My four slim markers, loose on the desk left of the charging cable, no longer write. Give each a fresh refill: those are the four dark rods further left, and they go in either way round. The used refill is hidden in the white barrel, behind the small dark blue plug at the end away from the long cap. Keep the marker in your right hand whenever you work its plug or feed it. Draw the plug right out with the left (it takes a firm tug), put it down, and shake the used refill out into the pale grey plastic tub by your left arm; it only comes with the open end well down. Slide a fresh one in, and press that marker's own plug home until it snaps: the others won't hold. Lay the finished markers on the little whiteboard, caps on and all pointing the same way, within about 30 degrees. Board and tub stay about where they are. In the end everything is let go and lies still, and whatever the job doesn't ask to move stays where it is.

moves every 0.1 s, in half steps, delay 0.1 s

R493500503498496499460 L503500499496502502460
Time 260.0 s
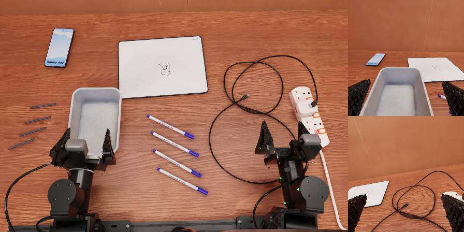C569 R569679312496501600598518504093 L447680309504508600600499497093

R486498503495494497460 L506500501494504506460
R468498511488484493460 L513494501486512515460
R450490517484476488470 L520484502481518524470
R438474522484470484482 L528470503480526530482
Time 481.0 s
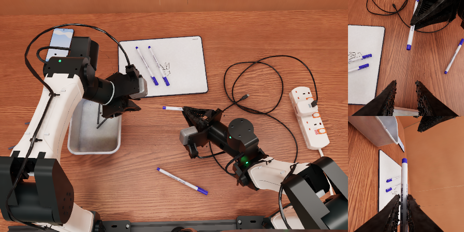C569 R507692326426518564507406535008 L480683326564577505509499400023

R486444503537478496500 L530500504
R486444503532480501500 L525502505497500501500
R486446503530482501500 L521502508
R487446506527484502500 L524502510
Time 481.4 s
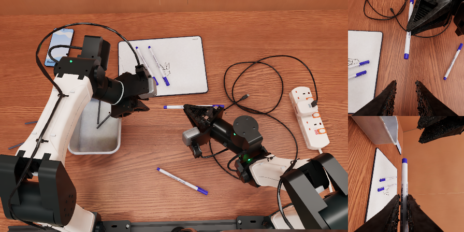C569 R508690327423515562501403524008 L485683326565576504508498400023

R488446505527486502500 L524502510
R490446506527486502500 L523502512
R490448506527486502500 L522504511
R490448506526486504500 L521504512
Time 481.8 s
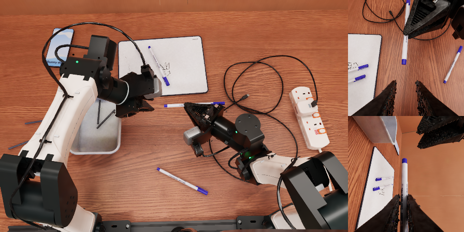C569 R508689328422513561498402518008 L488683326565576503507498400023

R488450505523488504500 L516504512
R487452502519488504500 L512504512
R488454500518488506500 L507504511
R488454500518490506500 L507502511
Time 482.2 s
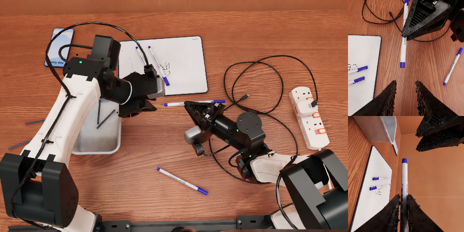C569 R508688328421511560497401515008 L489683326565576503508498400023

R488456500516490505500 L507502511
R488456500516490505500 L507502509
R490460501513492505500 L503502507
R494470499510494503500
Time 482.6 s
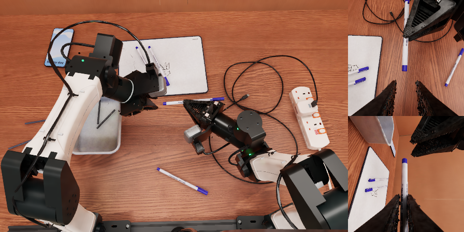C569 R507686329419509558498401511008 L490683327564577503508498400023

R497480498505496503500
R501486498
R502490501
R502494501
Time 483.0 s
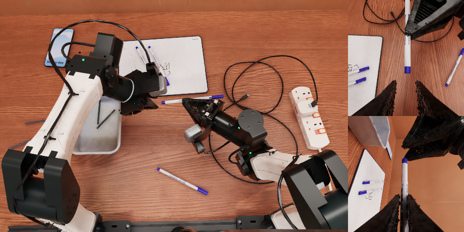C569 R507683329418506556499400508008 L490684327564577504508498400023

hold
hold
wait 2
L505500499
L513498498
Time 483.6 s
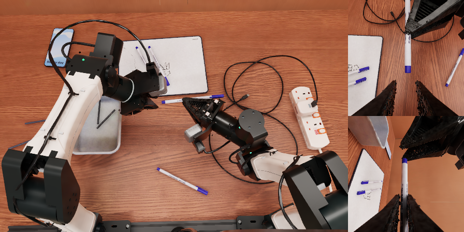C569 R507683329418505556499400508008 L490684327564577504508498400023

L516498496
L511498497
L510498499
L512498500
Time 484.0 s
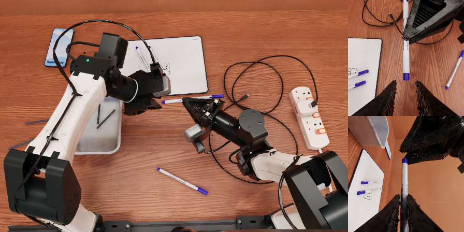C569 R507683329418505556499400508008 L492683327564577503507498400023

L512498500500496500500
L505498499
hold
L498500496
